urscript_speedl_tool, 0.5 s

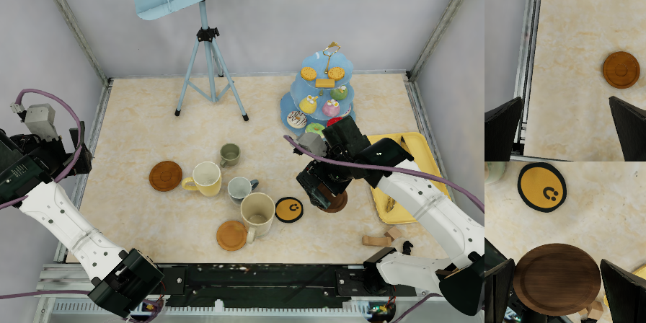R 176 779 358, -36 89 26, 64 3 77, 85. L -430 658 393, -7 59 81, 100 -1 9, 89. Camera 950, -3 87 49, 100 4 0

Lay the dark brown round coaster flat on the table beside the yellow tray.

speedl(in_tool([-0.109, 0.052, 0.049, 0.00, -0.04, 0.01]), a=5) # right
rq_move(129) # right
speedl(in_tool([0.000, 0.000, 0.000, 0.00, 0.00, 0.00]), a=5) # left
rq_move(0) # left
